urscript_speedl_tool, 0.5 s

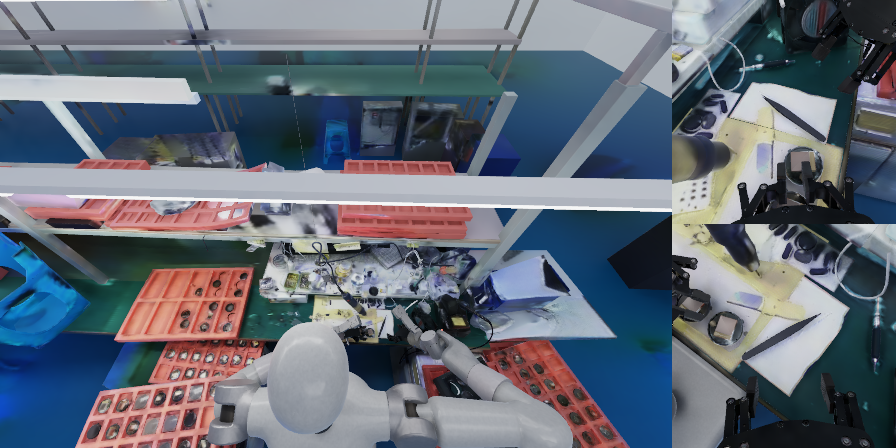R 253 1202 382, -35 82 46, 80 1 60, 59. L 117 1229 398, 82 49 29, 33 1 -94, 15. Camera 1276, -1 76 65, 100 1 0

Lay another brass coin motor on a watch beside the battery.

speedl(in_tool([0.000, 0.000, 0.000, 0.00, 0.00, 0.00]), a=5) # right
rq_move(38) # right
speedl(in_tool([-0.096, -0.187, -0.132, 0.43, -0.01, -0.24]), a=5) # left
rq_move(201) # left
